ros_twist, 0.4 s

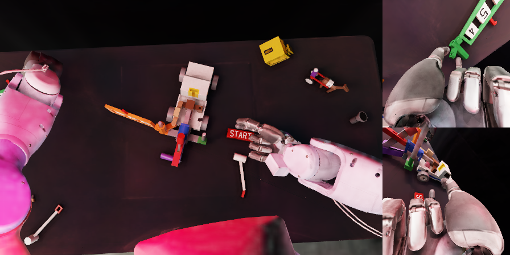R 410 -125 83, 47 88 -8, 8 5 100, 32, tips -53 -68 200, -49 -109 200, -28 -75 101, -8 -76 93, 11 -84 84. L 600 395 39, -2 47 -88, 100 4 0, 30, tips -49 75 196, -47 114 194, -28 79 97, -7 80 91, 12 87 82. Camera 240 24 946, 20 -2 -98, -11 -99 0

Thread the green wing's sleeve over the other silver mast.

right_twist: {linear: {x: 0.000, y: 0.000, z: 0.000}, angular: {x: 0.00, y: 0.00, z: 0.00}}
right_gripper: {position: 0.034}
right_thumb: {thumb_x: 0.000, thumb_y: 0.000, thumb_z: 0.000}
right_index: {index_x: 0.000, index_y: 0.000, index_z: 0.000}
right_middle: {middle_x: 0.000, middle_y: 0.000, middle_z: 0.000}
right_ring: {ring_x: 0.000, ring_y: 0.000, ring_z: 0.000}
right_little: {little_x: 0.000, little_y: 0.000, little_z: 0.000}
left_twist: {linear: {x: 0.000, y: 0.004, z: -0.014}, angular: {x: 0.00, y: 0.00, z: 0.00}}
left_gripper: {position: 0.033}
left_thumb: {thumb_x: 0.000, thumb_y: 0.000, thumb_z: 0.000}
left_index: {index_x: 0.000, index_y: 0.000, index_z: 0.000}
left_middle: {middle_x: 0.000, middle_y: 0.000, middle_z: 0.000}
left_ring: {ring_x: 0.000, ring_y: 0.000, ring_z: 0.000}
left_little: {little_x: 0.000, little_y: 0.000, little_z: 0.000}
